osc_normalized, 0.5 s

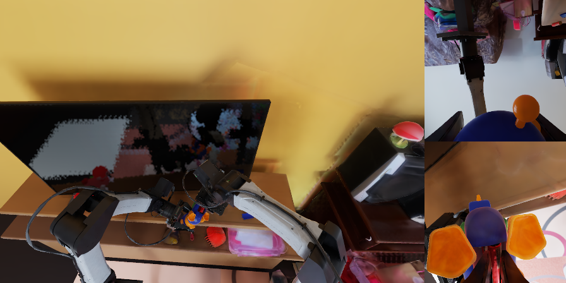R 257 -4 186, 21 31 -93, -35 -86 -36, 10. L 219 40 100, -30 -93 -22, 94 -33 8, 53. Camera -57 -34 836, 70 3 -71, 6 -100 2

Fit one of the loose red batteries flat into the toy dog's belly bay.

[0.011, -0.007, 0.005, -0.001, -0.001, 0.000, 1.00, 0.003, -0.004, 0.002, 0.000, -0.003, 0.000, 0.72]
